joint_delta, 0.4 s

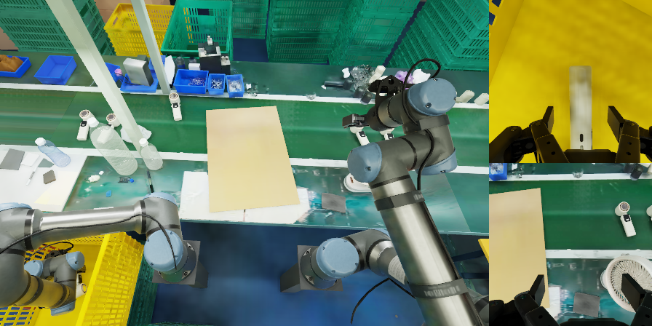R joints -72 -53 -113 -76 83 14, 371 -336 421, 49 2 -87, 2 -100 -1, 88. L joints 19 -157 -106 -7 85 81, -31 843 -312, 8 4 -100, 46 -89 0, 66. Camera -156 34 1023, 52 0 -85, 4 -100 3

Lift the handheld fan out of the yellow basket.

L501487509505500501455
